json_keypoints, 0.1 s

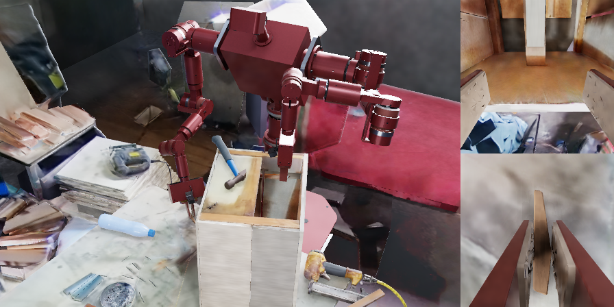R 323 -167 36, 33 38 -86, 77 -64 1, 10. L 428 261 475, 1 -1 -100, -94 -33 -1, 64. Camera 1680 739 1450, -73 -39 -56, -47 88 0
{"right": {"points": [283.8, -213.2, 139.5, 311.8, -157.8, 35.7, 335.1, -177.0, 36.1]}, "left": {"points": [426.8, 262.3, 594.5, 388.0, 247.2, 474.3, 467.7, 275.2, 474.7]}}

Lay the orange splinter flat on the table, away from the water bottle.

{"right": {"points": [260.6, -209.7, 134.5, 289.3, -155.4, 30.9, 305.2, -167.4, 30.9]}, "left": {"points": [426.8, 262.3, 594.6, 388.7, 247.4, 474.4, 467.0, 274.9, 474.8]}}
